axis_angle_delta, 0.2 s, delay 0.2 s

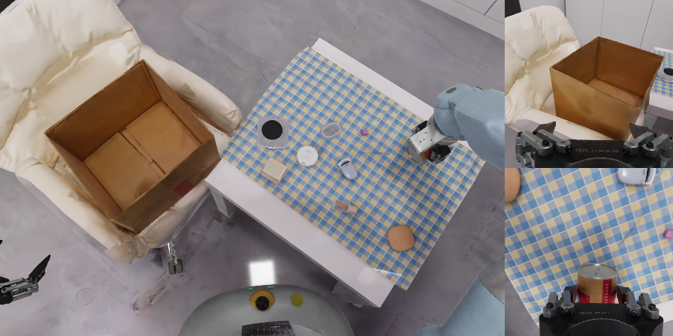R 468 -452 82, 8 -16 -98, 91 42 0, 56. L 294 454 257, 75 -32 -59, -38 -93 2, 104. Camera 171 18 1075, 28 -3 -96, -10 -99 0

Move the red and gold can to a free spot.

right position: -3.6 3.0 -1.1; rotation: 0.02 0.02 -1.00 15.7; gripper: 1.5
